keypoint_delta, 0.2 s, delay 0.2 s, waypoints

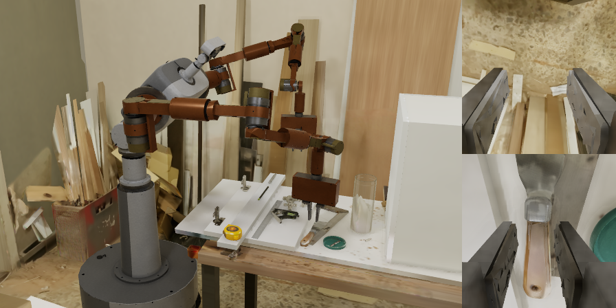R 291 808 1564, -1 100 0, 89 1 -46, 18. L 295 735 2085, -1 100 0, -100 -1 10, 29. Base. Camera 877, 0 34 94, 100 0 0

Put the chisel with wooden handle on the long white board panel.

R499512499504500499496500503 L499501500506499500497499500 B500500500
